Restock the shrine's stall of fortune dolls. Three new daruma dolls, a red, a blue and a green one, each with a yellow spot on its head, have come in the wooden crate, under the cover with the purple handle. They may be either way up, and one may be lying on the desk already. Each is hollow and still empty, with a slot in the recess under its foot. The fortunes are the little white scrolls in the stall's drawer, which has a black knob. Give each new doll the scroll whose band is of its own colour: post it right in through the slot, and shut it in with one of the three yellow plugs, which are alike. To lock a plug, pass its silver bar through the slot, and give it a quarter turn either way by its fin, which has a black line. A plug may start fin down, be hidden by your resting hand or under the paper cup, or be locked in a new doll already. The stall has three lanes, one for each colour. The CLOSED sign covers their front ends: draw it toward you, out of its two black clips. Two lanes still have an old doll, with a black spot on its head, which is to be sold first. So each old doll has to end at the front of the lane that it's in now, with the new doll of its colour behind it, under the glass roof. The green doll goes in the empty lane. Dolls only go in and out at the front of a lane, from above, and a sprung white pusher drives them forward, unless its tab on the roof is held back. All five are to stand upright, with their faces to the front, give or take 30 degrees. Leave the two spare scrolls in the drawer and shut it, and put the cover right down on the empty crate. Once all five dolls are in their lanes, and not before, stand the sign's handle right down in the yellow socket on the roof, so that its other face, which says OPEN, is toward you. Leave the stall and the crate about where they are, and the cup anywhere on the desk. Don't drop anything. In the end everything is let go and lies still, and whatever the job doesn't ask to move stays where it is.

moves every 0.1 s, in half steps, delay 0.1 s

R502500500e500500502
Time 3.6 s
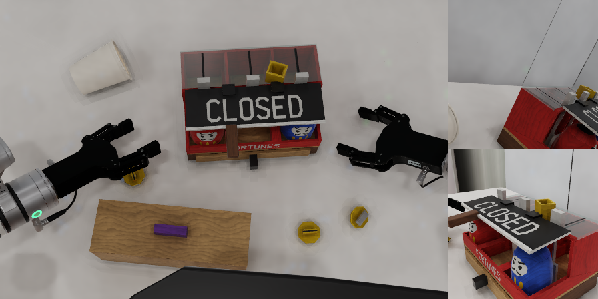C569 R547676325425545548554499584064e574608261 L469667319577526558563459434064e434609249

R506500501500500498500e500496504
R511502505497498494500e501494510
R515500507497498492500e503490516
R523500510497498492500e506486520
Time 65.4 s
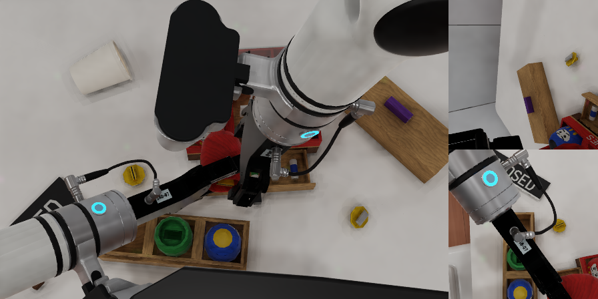C569 R503626294476597506493492599063e574534287 L500642297575546548445584504052e394577243

R510492501526414504500 L500500500571540530490
R510492501526414502500 L498502496573536528490
R510490501528414501500 L495514486571534528490
R508490499530414501500 L501502494576534521490
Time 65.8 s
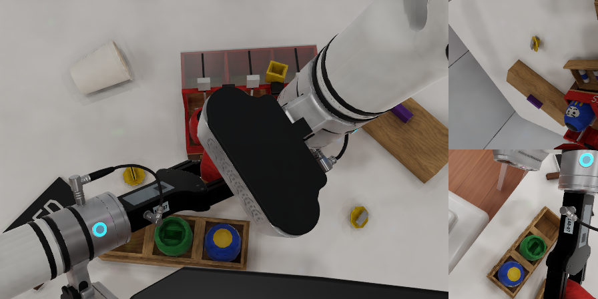C569 R505624293470595507432473568063e582535286 L500645294579539548438556555052e394583236

R510492499532416501500 L502470522592534520490
R510492501532416501500 L507484505584526514490
R510492501534416501500 L504494500582522515490
R510492501536418501500 L506490497581516511490
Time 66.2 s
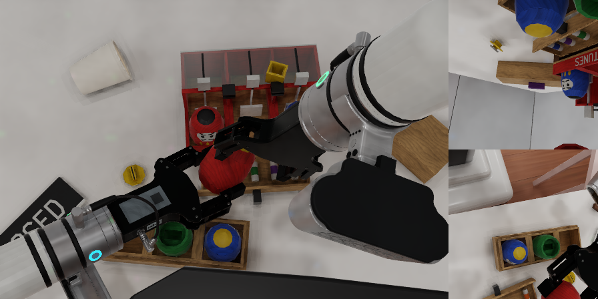C569 R506622293464593509407463502063e589537283 L499641298585518550450497587052e398586241

R510492499536418501500 L506494495583512511490
R510492501536424499500 L506494495577504507490
R510494499534430499500 L508492495571500506490
R506496499524452500500 L509494493546500502490
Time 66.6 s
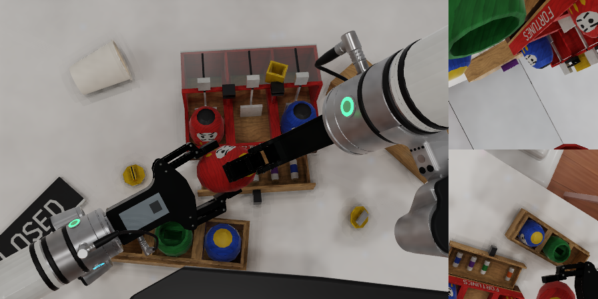C569 R508620293458590511426472439063e595539281 L499640298587496550457444571052e405596239

R504498500512474501500 L508494495528500499490
R500498500506486499500 L504496498514500499490
hold
hold
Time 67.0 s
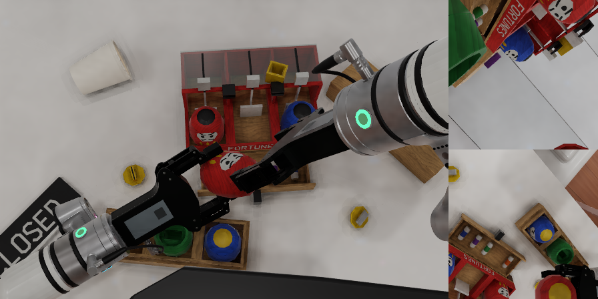C569 R508620293457589511433476429063e598540279 L500640297587490549457436563052e410601238

hold
hold
R498512500
R496522498
R488538497500502502500
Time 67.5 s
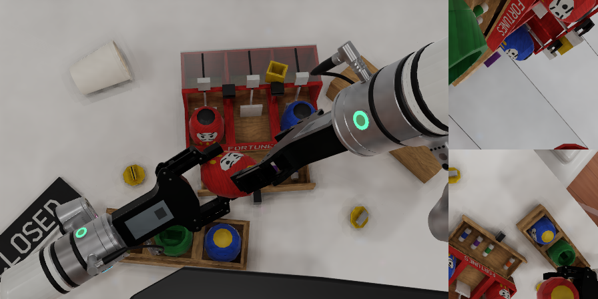C569 R508622293457590511433476430063e597542280 L500639297587490549457436563052e410602238

R484554495
R480548496
R478534500
R480528504
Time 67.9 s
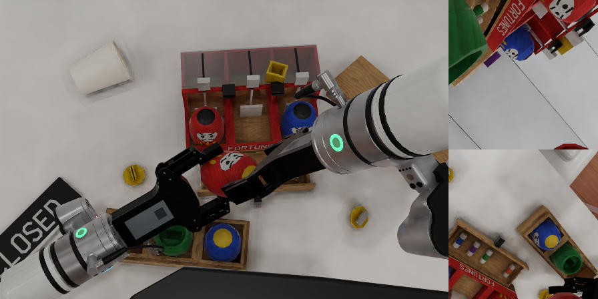C569 R505632293457590511432476430063e594547283 L500639297587490549457436563052e410602238

R484526501
R488518499
R490512501
R494506501500500502460
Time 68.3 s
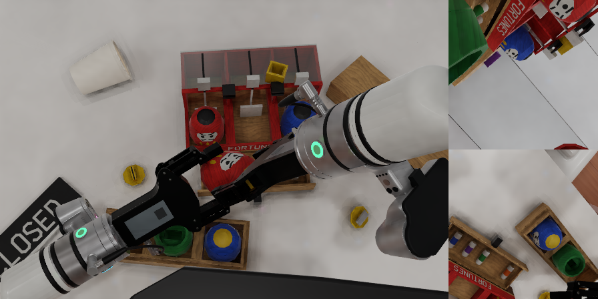C569 R503636293457589511433476430063e592550285 L500639297587490549457436563052e410602238

R498500500500500502460
R500500500502500500460
R500500500502500500460
R500500500500500500460
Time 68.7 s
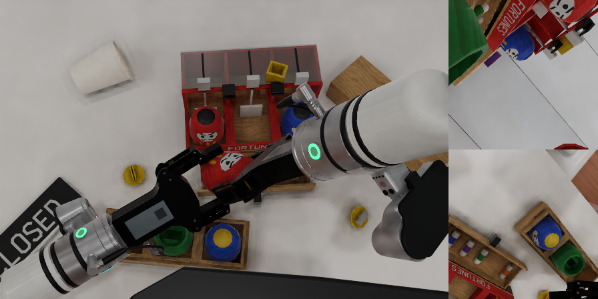C569 R502636293456589512432476430052e592551285 L500639297587490549457436564052e410602238

hold
hold
hold
hold
L500500500500500500514
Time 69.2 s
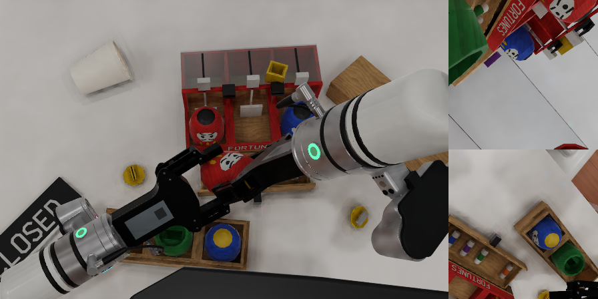C569 R502636293456589511433476430052e592551285 L500639297587490549457436564052e410602238

L500500500500500500513
L500500500500500500511
hold
hold
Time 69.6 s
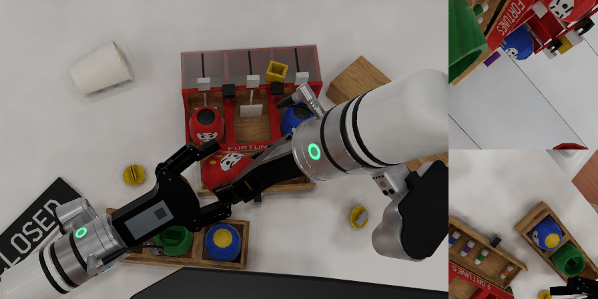C569 R502636293456589511432476430052e592551285 L500639297587489549456436563063e410602237

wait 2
L487502493
L472504484
L454508476500498504500
L441510471503498508500
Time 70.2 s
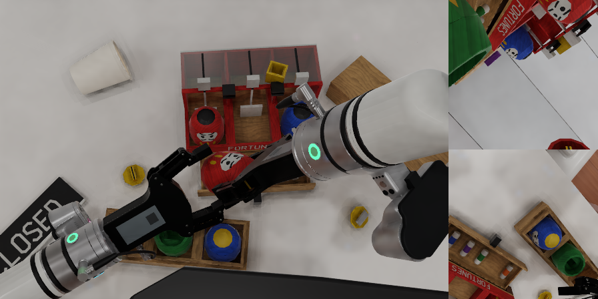C569 R502636293456589511432476430052e592551284 L495640294586490549456436563063e407599235

R516500503 L461516495511492537493
R534500503 L484522522518486565493
R565500508 L491520533517490577500
R587498510 L491528533516496585500
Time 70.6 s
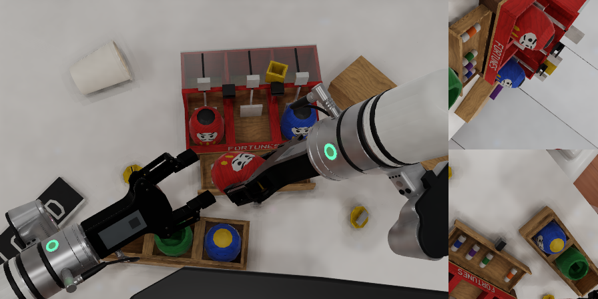C569 R509636293456589511434476429052e598549281 L492643298581517556483416551057e398592229

R577500511 L495528531514502585500
R553500509 L500532522510508585500
R522500504 L506534520504514584500
R508500501 L509526529504520588500
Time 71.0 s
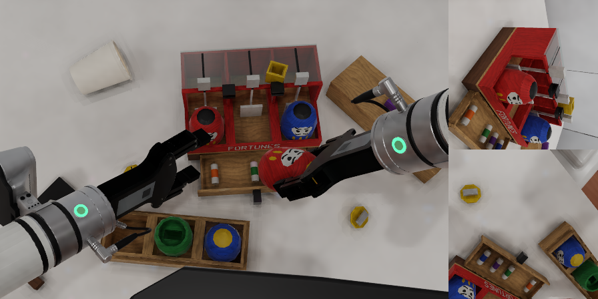C569 R520636294456589511433476430052e607547274 L490648305561556555538418542057e400591231

L510516539504528588500e575504682
L514504545504534586500
L518502545497540581500
L520504542489544577500
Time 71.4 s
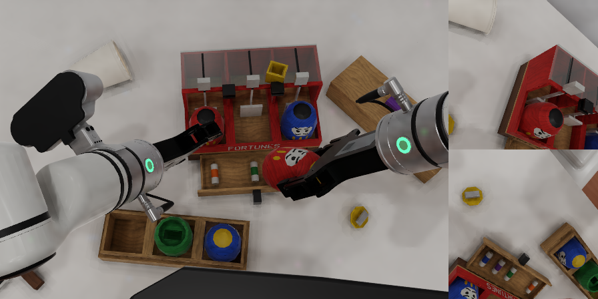C569 R520636294456589511433476430052e607546273 L490653312526586544587459528057e418588260

L518510541484540568500
L518514539481538558500
L515524529489522533500
L512530523499506508500
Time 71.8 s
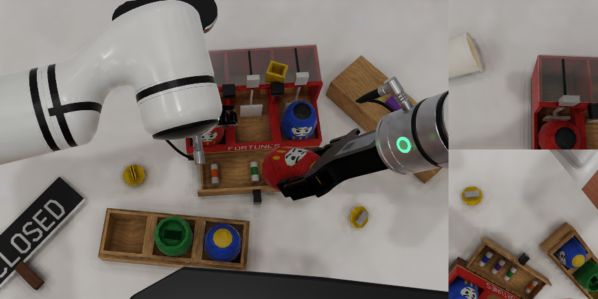C569 R520636294456589511432476430052e607546273 L492657321498595531600499507057e440576278

L503522510
L500506504
hold
hold
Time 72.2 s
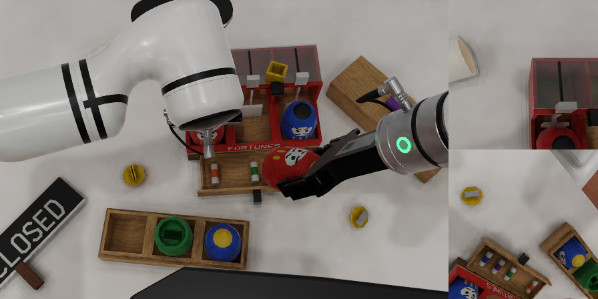C569 R520636294456589511432476430052e607546273 L492660322498595531600500506057e444576279

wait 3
L499514506
L497526512500502500500
L497534512
L499538512
L499538510
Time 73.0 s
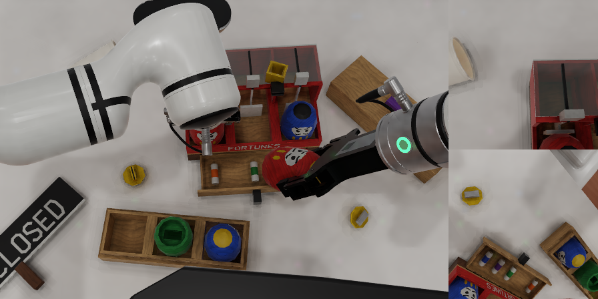C569 R520636294456589511432476430052e607546273 L492666325498595531600500505057e445579278

L501536508
L501524506
L502516502
L500508502498500500460
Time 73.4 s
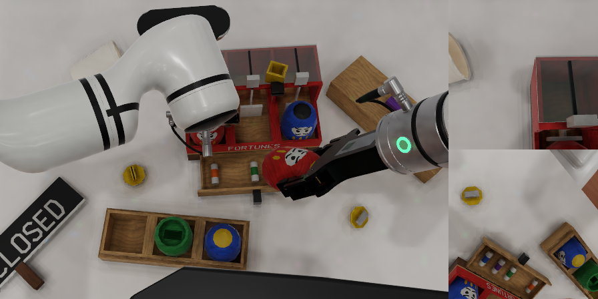C569 R520636294456589511432476430052e607546273 L492672326499595531600500506057e446581277

L500502498498500500460
L500500498500500500460
L500500500500500500460
L500500500500500500460
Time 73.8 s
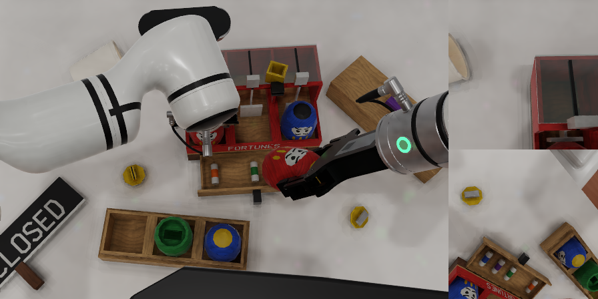C569 R520636294456589511432476430052e607546273 L492672326499595531600500505052e447581277

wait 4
R494504505494516501490 L500492500
R491508509486532499490 L500484500
R483516514478556500490 L502468500
R476520520470578501490 L504454500500498500490
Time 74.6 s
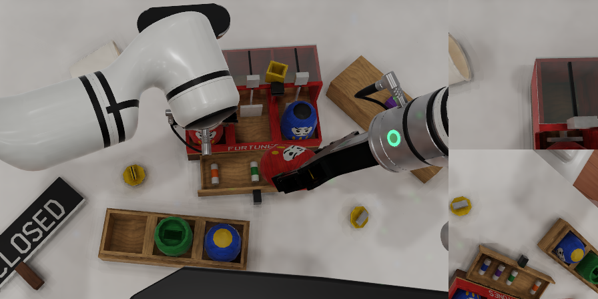C569 R519638296459590513416468456052e603548276 L492669326498595530600500505052e446580277

R470520521470582503490 L505454484
R470522521472584503490 L501458470
R472524519474584502490 L475466448501500492490
R470522519474586504490 L446472435503500486490
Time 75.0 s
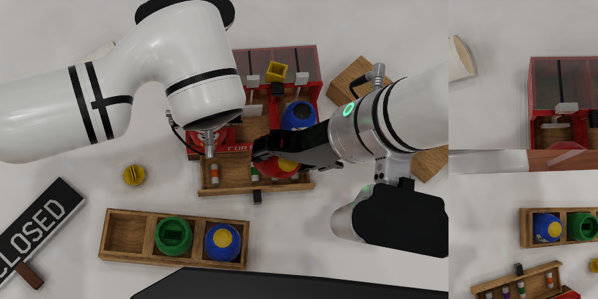C569 R514642301467593518411463527052e593553284 L492660319502595531600497505052e438577276

R470522519476586506490 L413478430502498482490
R470522519476586506490 L403480428502498478490
R470522519479588508490 L404482434502496480490e352484413
R470522519481590508490 L412484440502496482490e368472400
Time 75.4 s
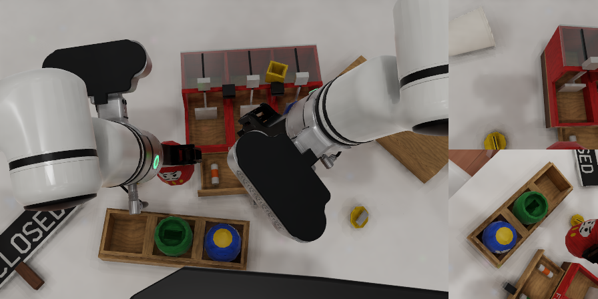C569 R508646306475594521455469584052e581558289 L476656303516593532598482504052e413577266

R471524517485588507490 L436488460503498486490
R469522517487588509490 L454494476501498492490
R469522517487588511490 L479494492
R472524519489590511490 L492498499
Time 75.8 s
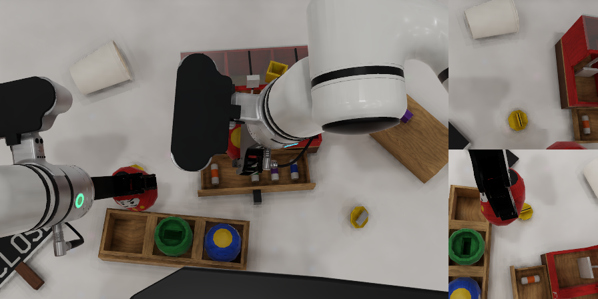C569 R502650311483595525524480595052e569564290 L467654296523592532597475505052e399574253

R473524516491590511490 L500498502
R471522517493588513490
R471524517495590514490 L500498504
R471524517495590514490 L500498504
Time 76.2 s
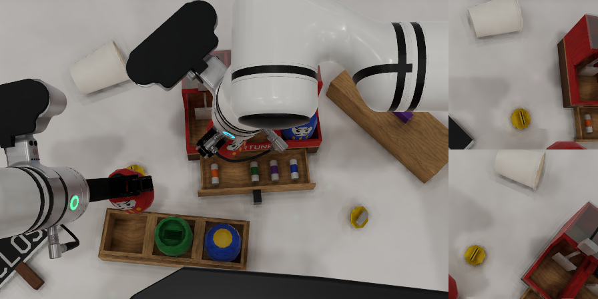C569 R497655316491595528583491555052e556570289 L467654296523592532597474505052e398574252

R473524516497580512490
R478526520501570512490
R484530524501542506490
R489532529500514502490
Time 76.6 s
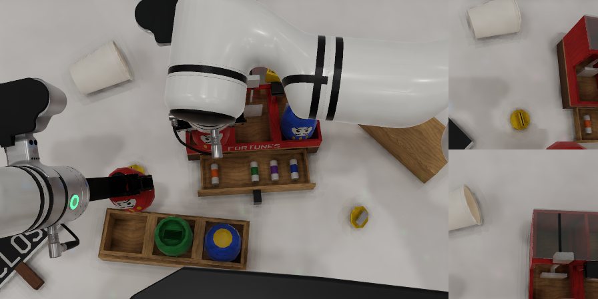C569 R493660321498595530600500508052e547574287 L467654296523592533597474505052e398574252

R494522523
R497516514
R499508506
Re494492501
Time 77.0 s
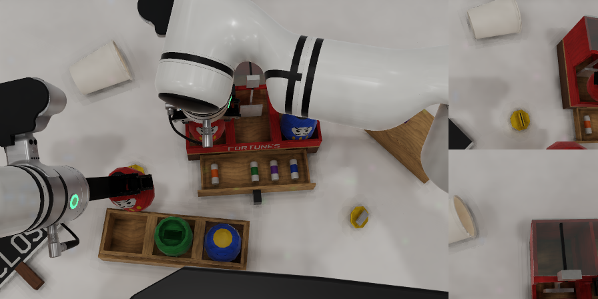C569 R492663325498595530600500506052e544575285 L467654297523592533597474505052e398574252

Re496490502
hold
R502498504
hold
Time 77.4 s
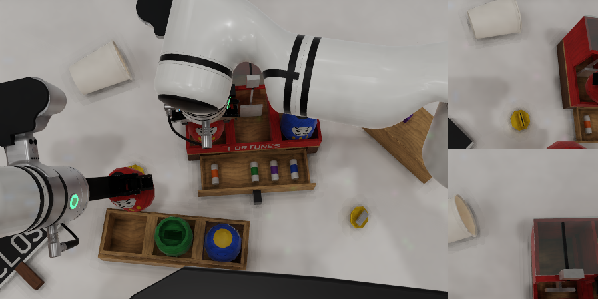C569 R492663325498595530600500506052e544574286 L467654297523592533597474505052e398574252

hold
R502502504
R502506504
R500510504
R498512504
R500512504
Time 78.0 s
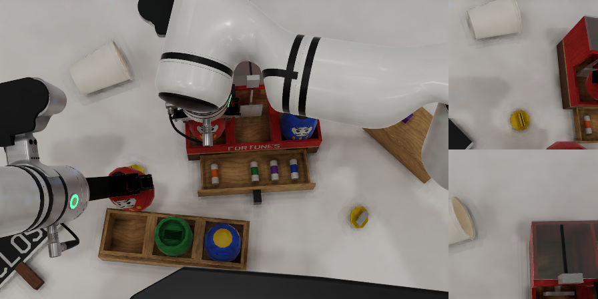C569 R493665326498595531600500506052e543575285 L467654297523592533597474505052e398574252

R498508500
R498510500
R498512502
R500512502e492494499
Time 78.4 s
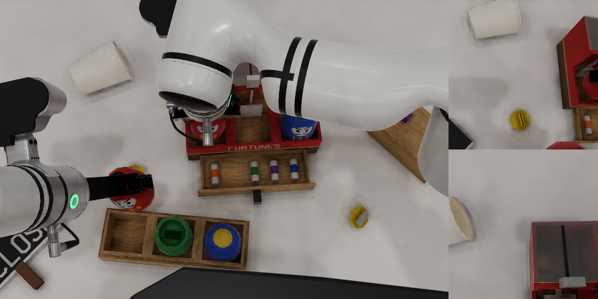C569 R493666327498595531600500506052e543575285 L467654297523592533597474505052e398574252

R500510500e494490501
R496504504
R498508504
R498512502
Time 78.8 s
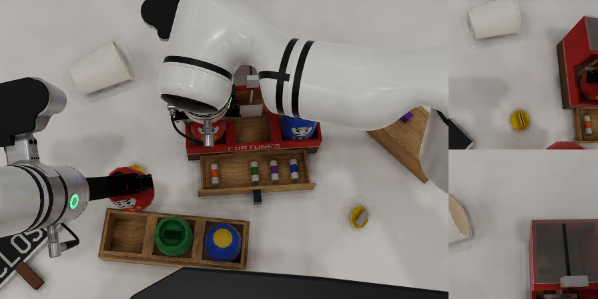C569 R493668327498595530600500506052e542575285 L467654297523592533597474505052e398574252

R498510500
R500510500
R500512502
R500514502
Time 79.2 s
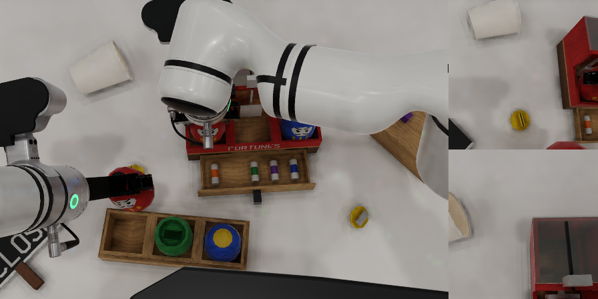C569 R493670327498595530600500506052e542576284 L467654297523592533597474505052e398574252

R500512500
R500510500
R500504502e492492501
Re494490501
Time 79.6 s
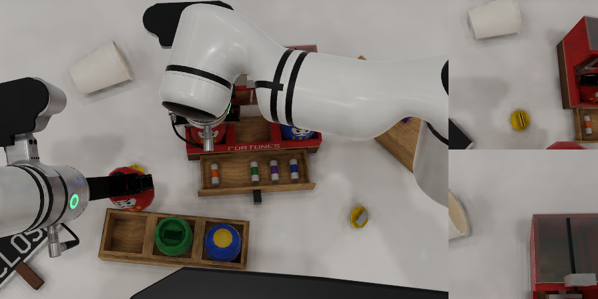C569 R493672327498595530600500506052e541576284 L467654297523592533597474505052e398574252

hold
hold
hold
R500500502500500500514
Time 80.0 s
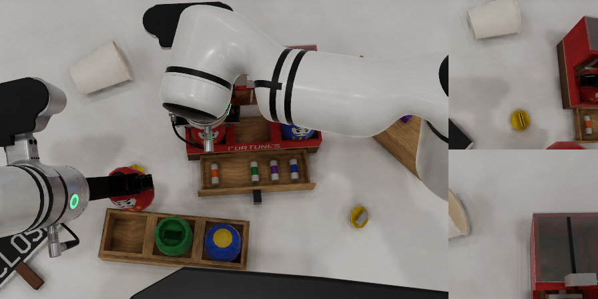C569 R493672327498595530600500506052e541575284 L467654297523592533597474505052e398574252

R500500502500500500508
R500500500500500500505
hold
hold
